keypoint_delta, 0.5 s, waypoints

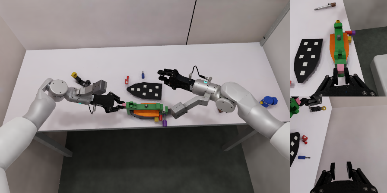R 55 638 431, -83 22 51, -17 -97 15, 25. L -108 765 365, 86 51 2, -1 5 -100, 14. Camera 867, -1 88 47, 100 1 0

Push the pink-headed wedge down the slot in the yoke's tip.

R574570460504458526539485545 L493496499500502489500501510
